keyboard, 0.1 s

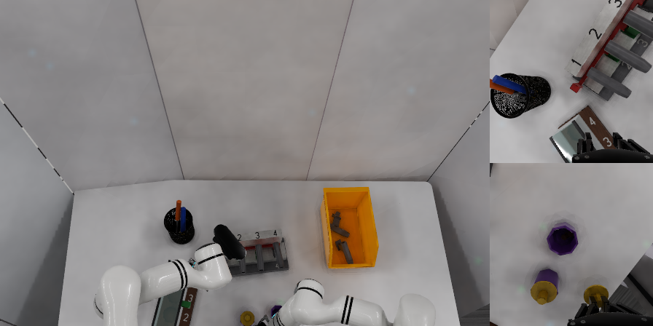R 43 1304 156, -29 94 -18, 53 0 -85, 13. L -127 1251 328, -19 97 16, 64 24 -73, 31. Camera 1359, 0 88 48, 100 0 0

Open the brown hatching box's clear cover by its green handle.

R> d3 r7 w7 x13 L> a1 s2 k1 e2 j1
